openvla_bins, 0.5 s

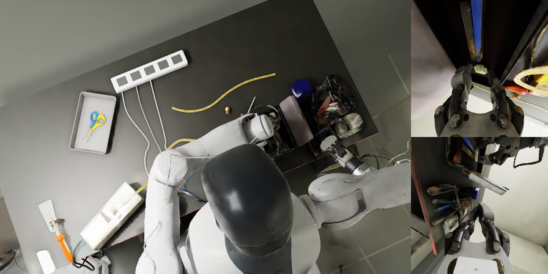R 402 14 1725, -61 -63 48, -32 -37 -87, 0. L 219 -47 1809, 28 -11 95, -87 39 30, 33. Camera 1800, 0 -19 -98

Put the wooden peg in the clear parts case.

128 128 128 128 128 128 0 129 122 94 127 129 128 67
